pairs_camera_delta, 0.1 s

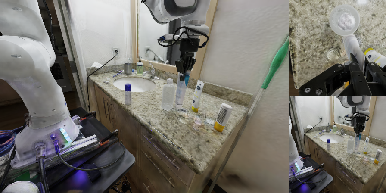R 179 -86 521, -2 89 45, 76 -27 59, 11. Camera 330, 2 -89 -45

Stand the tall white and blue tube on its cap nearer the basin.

position x=+1 y=-6 z=-4 rotation rx=+0.0 ry=+0.1 rz=-0.2 grip=-11
